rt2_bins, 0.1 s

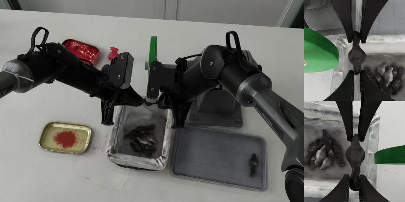R 364 -29 138, 13 45 -88, 99 2 16, 11. L 363 39 137, 12 -70 -70, -99 -2 -14, 6. Camera 1 -38 724, 53 6 -85, 10 -99 0

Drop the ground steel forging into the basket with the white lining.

0 128 128 128 128 128 128 255 129 129 128 129 127 129 255
